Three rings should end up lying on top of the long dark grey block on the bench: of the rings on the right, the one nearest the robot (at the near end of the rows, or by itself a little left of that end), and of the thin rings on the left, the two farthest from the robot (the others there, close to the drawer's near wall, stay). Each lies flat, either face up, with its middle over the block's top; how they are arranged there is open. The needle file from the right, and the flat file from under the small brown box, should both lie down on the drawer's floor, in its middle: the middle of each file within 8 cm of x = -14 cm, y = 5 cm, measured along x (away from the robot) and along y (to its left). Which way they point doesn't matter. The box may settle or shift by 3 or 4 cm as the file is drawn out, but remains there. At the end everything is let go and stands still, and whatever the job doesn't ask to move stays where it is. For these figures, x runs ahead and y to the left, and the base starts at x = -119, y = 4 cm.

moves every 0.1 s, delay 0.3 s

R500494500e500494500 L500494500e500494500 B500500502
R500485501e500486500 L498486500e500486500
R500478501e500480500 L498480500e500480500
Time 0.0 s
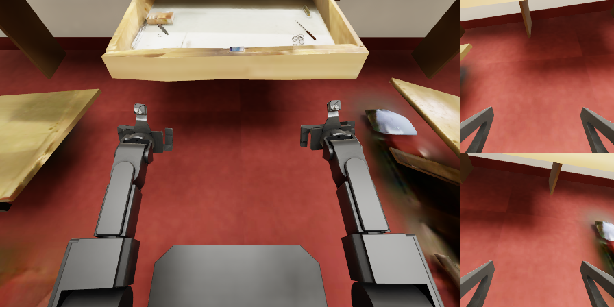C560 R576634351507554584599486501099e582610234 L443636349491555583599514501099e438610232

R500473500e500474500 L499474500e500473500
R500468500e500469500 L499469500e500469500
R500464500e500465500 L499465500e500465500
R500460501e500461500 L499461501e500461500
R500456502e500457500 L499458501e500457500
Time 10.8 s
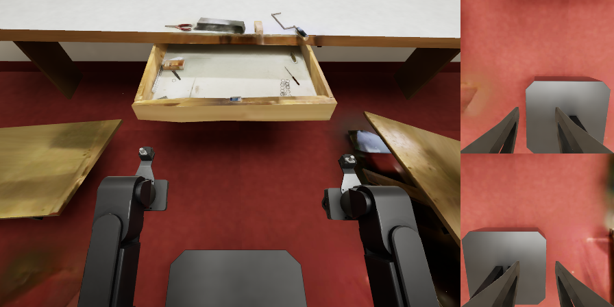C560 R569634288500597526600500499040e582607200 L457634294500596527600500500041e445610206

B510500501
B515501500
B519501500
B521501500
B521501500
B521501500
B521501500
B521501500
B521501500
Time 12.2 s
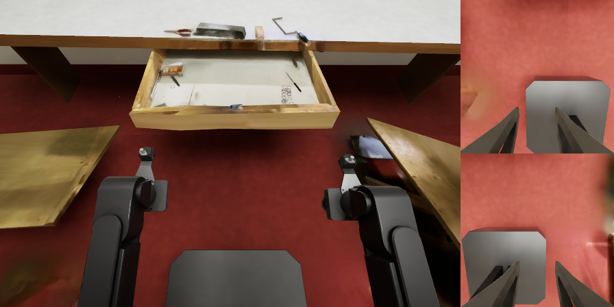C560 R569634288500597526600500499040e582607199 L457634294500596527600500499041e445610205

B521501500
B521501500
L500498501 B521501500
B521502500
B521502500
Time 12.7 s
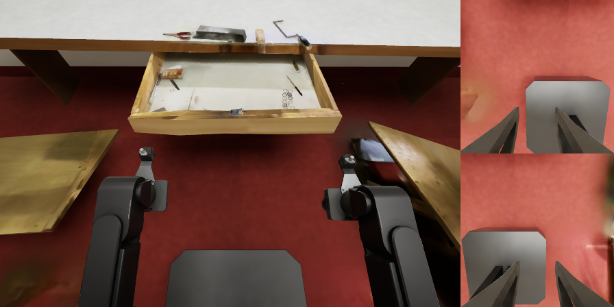C560 R570634288500597526600500499040e582607199 L457634294500596527600500499041e445610205

B521502500
B521502500
B521502500
B521502500
B521501500
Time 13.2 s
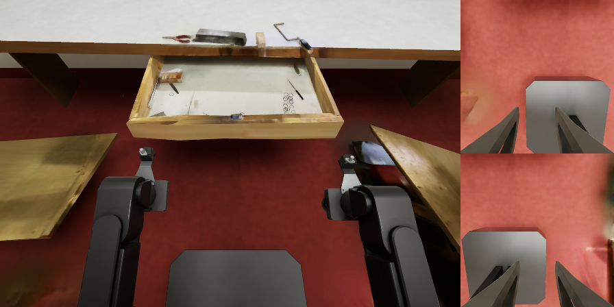C560 R570634288500597526600500499040e582607199 L457634294500596527600500499041e445610205

B521501500
B521501500
B521502500
B521502500
B521502500
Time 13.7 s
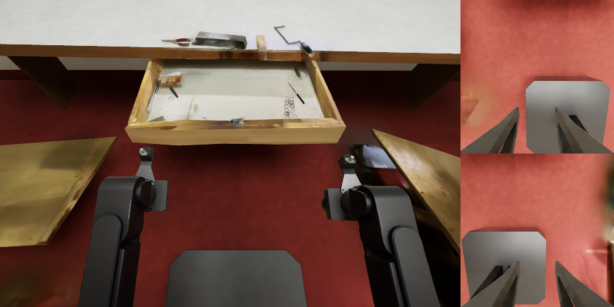C560 R570634288500597526600500499040e582607199 L457634294500596527600500499041e445610205

B521502500
B521502500
B521501500
B521501500
B521501500
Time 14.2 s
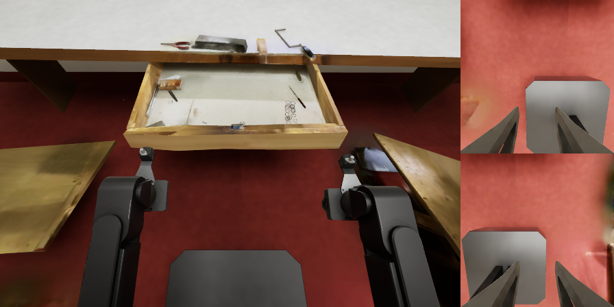C560 R570634288500597526600500499040e582607199 L457634294500596527600500499041e445610205

B521502500
B521502500
B521502500
B521502500
B521502500
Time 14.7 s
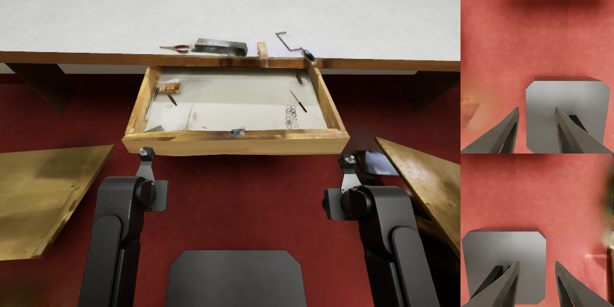C560 R570634288500597526600500499040e582607199 L457634294500596527600500499041e445610205

B521502500
B521501500
B521501500
B521501500
B521502500
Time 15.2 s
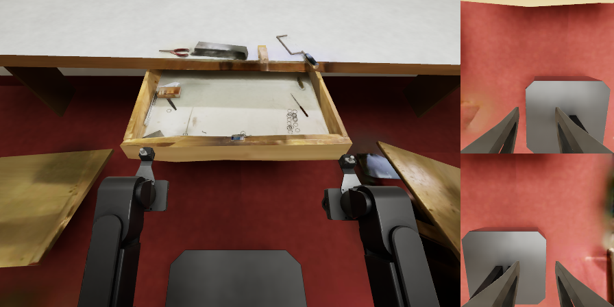C560 R570634288500597526600500499040e582607199 L457634294500596527600500499041e445610205

B521502500
B521502500
B521502500
B521501500
B521501500
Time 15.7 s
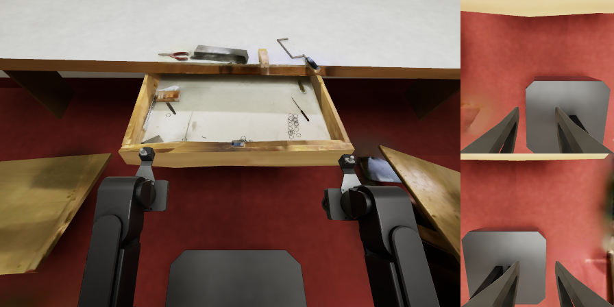C560 R569634288500597526600500499040e582607199 L457634294500596527600500499041e445610205

B521501500
B521502500
B521502500
B521502501
B521502500
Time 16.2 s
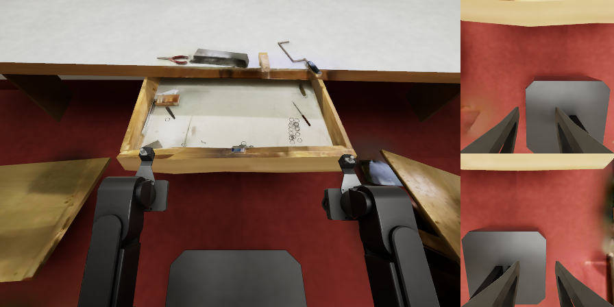C560 R569634288500597526600500499040e582607199 L457634294500596527600500499041e445610205

B521502500
B521502500
B521502500
B521501500
B521501500
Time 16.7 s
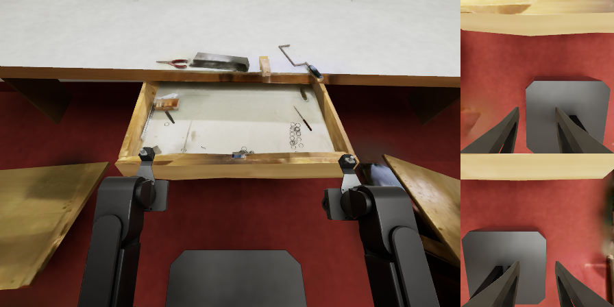C560 R569634288500597526600500499040e582607199 L457634294500596527600500499041e445610205

B521501500
B521501500
B521502500
B521502500
B521502500
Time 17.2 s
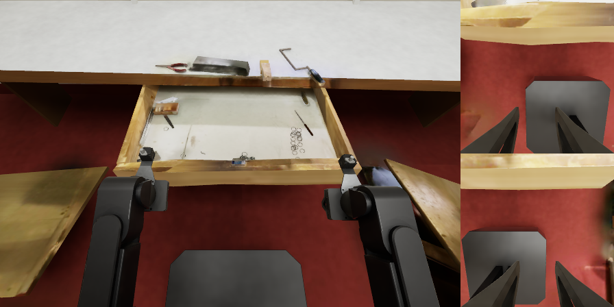C560 R569634288500597526600500499040e582607199 L457634294500596527600500499041e445610205

B521502500
B521502500
B521502500
B521502500
B521501500
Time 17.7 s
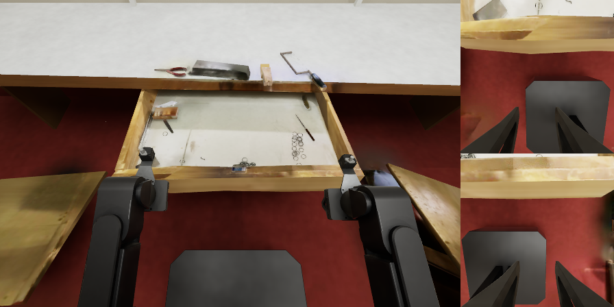C560 R569634288500597526600500499040e582607199 L457634294500596527600500499041e445610205

B521501500
B521501500
B521502500
B521502500
B521502500
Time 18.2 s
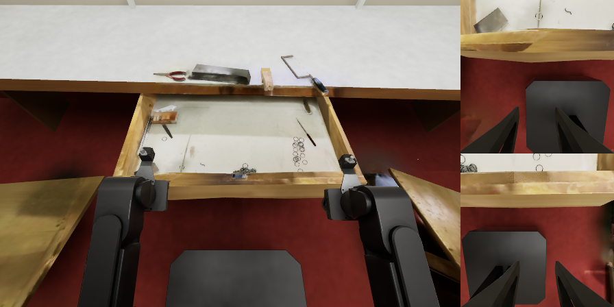C560 R569634288500597526600500499040e582607199 L457634294500596527600500499041e445610205

B521502500
B521501500
B521501500
B521501500
B521502500
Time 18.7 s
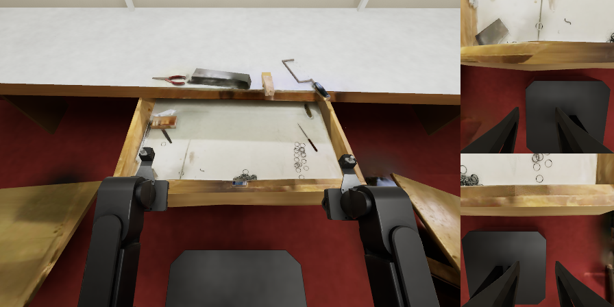C560 R569634288500597526600500499040e582607199 L457634294500596527600500499041e445610205

B521502500
B521502500
B521502500
B521502500
B521502500
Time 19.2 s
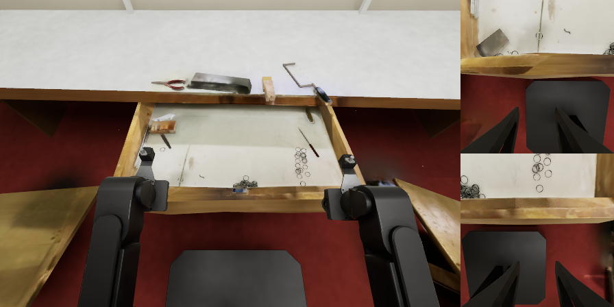C560 R569634288500597526600500499040e582607199 L457634294500596527600500499041e445610205

B521501500
B521501500
B521501500
B521502500
B521502500
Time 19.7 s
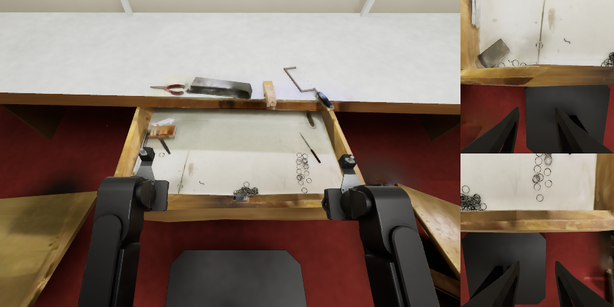C560 R569634288500597526600500499040e582607199 L457634294500596527600500499041e445610205

B521502500
B521502500
B521502500
B521501500
B521501500
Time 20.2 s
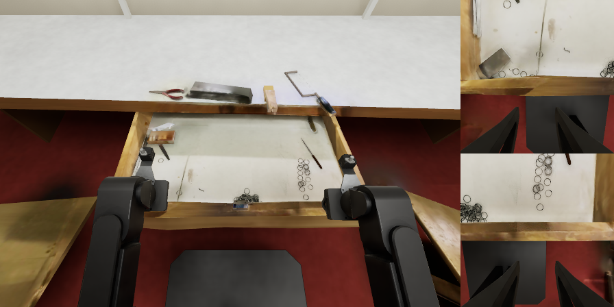C560 R569634288500597526600500499040e582607199 L457634294500596527600500499041e445610205

B521501500
B521502500
B521502500
B521502500
B521502500
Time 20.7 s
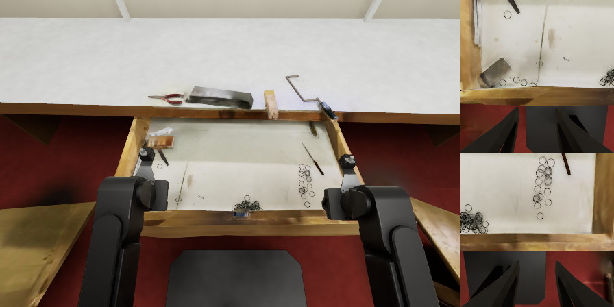C560 R569634288500597526600500499040e582607199 L457634294500596527600500499041e445610205

B521502500
B521502500
B521501500
B521501500
B521501500
